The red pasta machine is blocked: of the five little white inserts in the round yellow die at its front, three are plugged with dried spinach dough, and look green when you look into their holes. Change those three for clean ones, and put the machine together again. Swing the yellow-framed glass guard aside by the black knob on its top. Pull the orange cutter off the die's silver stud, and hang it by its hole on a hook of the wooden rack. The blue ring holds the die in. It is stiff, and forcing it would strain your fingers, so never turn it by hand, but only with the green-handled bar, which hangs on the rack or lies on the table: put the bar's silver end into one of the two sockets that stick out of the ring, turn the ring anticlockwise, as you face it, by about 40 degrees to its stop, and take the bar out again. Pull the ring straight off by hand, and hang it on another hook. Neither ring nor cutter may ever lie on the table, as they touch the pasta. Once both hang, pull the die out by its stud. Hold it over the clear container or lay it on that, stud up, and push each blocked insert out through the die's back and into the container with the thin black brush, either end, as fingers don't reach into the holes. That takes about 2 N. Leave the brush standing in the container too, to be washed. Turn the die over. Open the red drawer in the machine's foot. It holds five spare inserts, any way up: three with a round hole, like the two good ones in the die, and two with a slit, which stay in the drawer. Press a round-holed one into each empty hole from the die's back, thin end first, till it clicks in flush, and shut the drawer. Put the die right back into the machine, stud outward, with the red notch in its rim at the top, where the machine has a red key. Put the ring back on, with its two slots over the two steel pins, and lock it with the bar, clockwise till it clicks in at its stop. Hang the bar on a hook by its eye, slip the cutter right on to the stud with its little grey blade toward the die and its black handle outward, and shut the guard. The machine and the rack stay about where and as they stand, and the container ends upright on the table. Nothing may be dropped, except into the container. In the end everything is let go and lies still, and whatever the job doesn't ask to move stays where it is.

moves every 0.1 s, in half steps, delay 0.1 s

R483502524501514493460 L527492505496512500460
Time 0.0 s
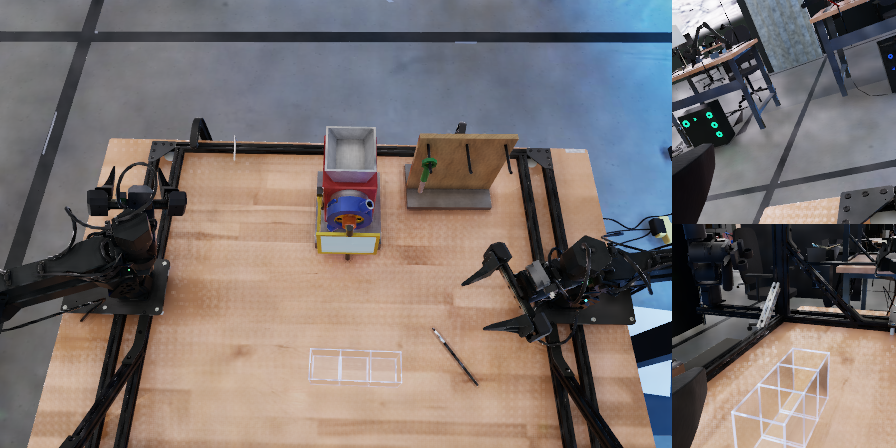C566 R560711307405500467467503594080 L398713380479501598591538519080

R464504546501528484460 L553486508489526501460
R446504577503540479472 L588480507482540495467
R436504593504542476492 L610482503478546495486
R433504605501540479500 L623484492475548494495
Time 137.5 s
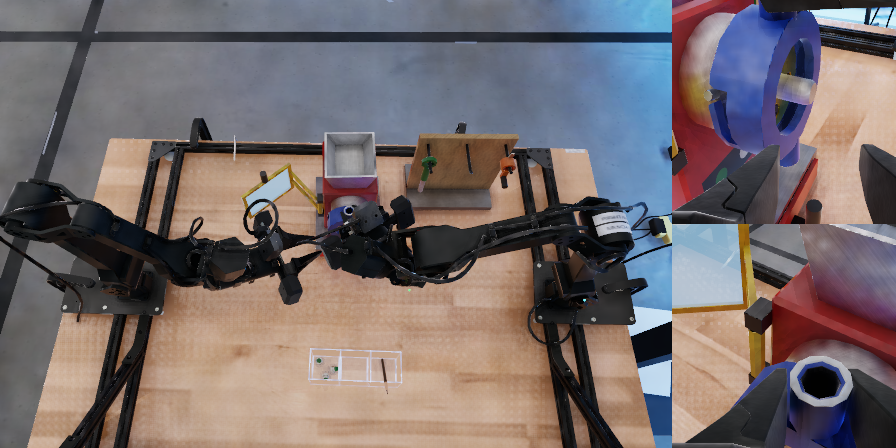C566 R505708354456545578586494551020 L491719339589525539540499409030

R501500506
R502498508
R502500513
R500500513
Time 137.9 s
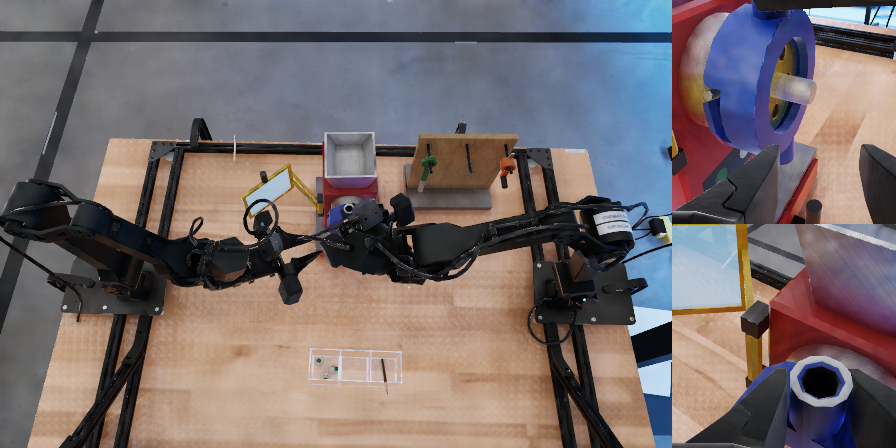C566 R505708354456545577585494552020 L491719339589525539540499409030

R500500509
R503500505
R502500504
R502498504
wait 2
R501500502500500500514
R501500502500500500514
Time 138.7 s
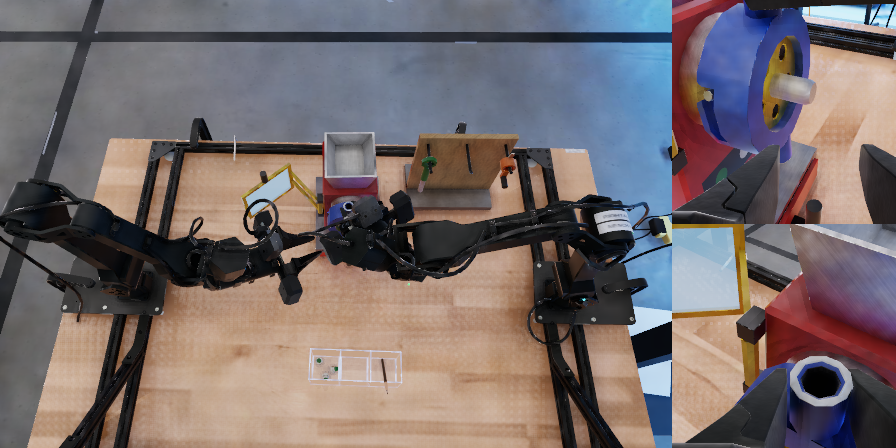C566 R505708355456545577585494552020 L491719339589525539540499409030

R511490481500502500512
R517482456
R546484447500510500500
R571490453502522499500
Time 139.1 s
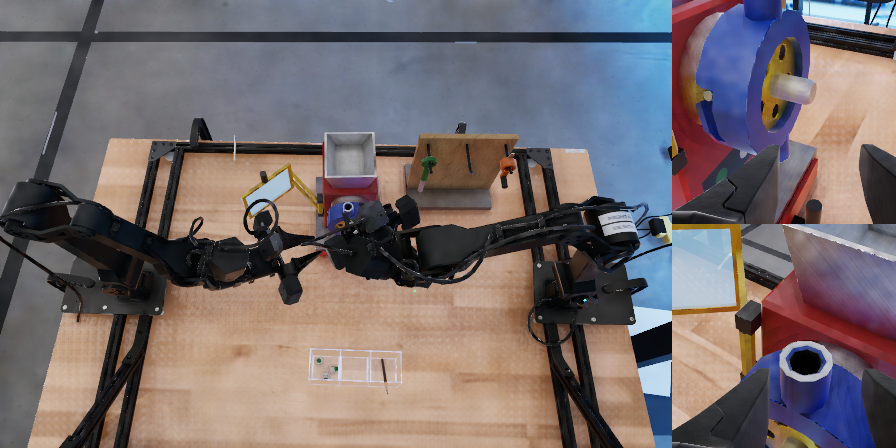C566 R508706351458545579586493550033 L491719339589525539540499409030

R596508487499534498500
R610520521496540500500
R609534552490542498500
R601536562487540500500
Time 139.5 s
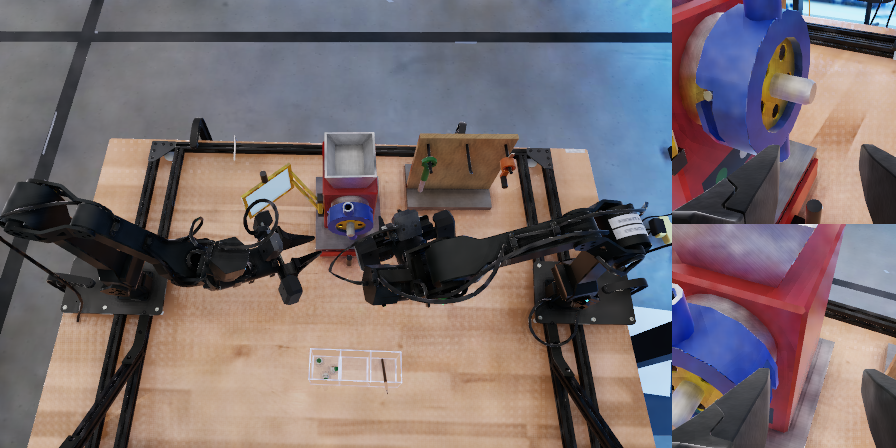C566 R527707351478545586596493528033 L491719339589525539540499409030

R586538572485536501500
R574536575483532502500
R552526571485522505500
R531514565488516508500
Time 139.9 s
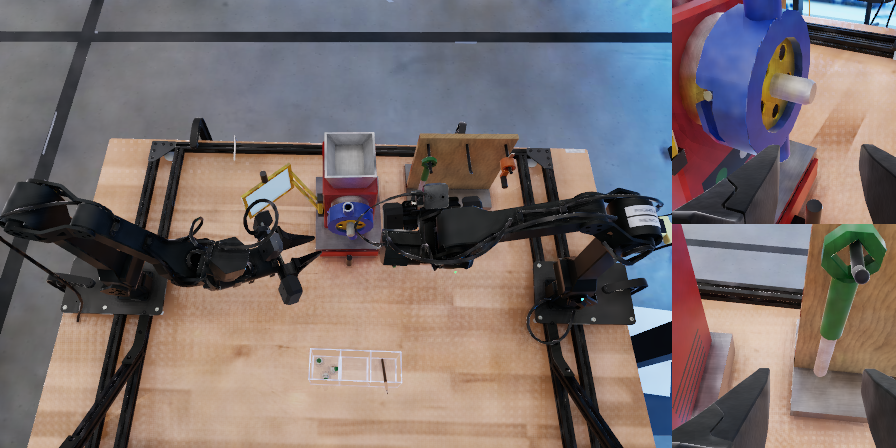C566 R544713366499554584600495504033 L491719339589525539540499409030

R510504544495508507500
R503500530498504505500
R500500513
hold
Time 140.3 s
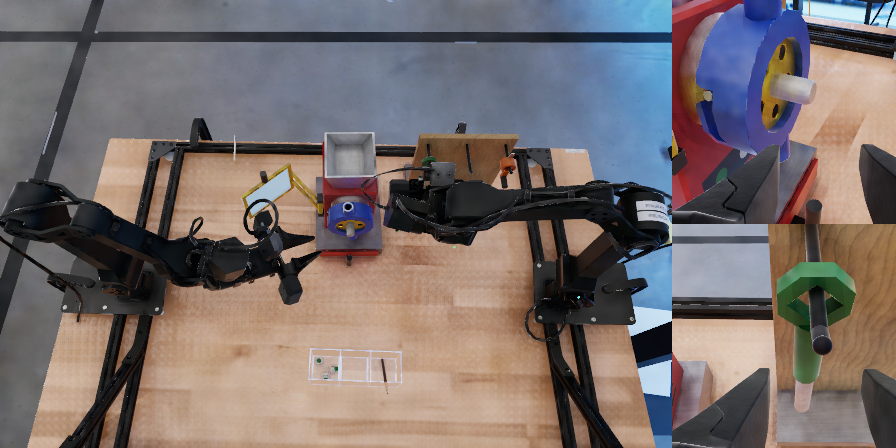C566 R547714375502557582600499498033 L491719339589525539540499409030

hold
hold
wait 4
R501510515
R499520531498498501500
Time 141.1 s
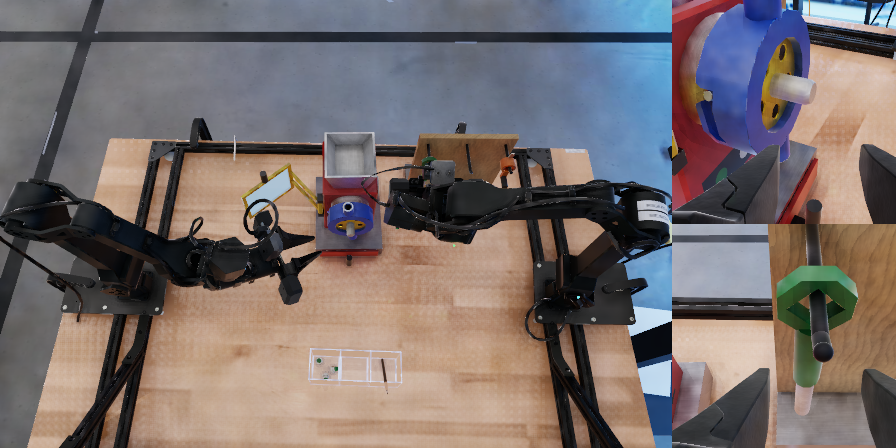C566 R547715375502557582600500498033 L491719339589525539540499409030

R501526539
R501528539
R500520529
R501514520
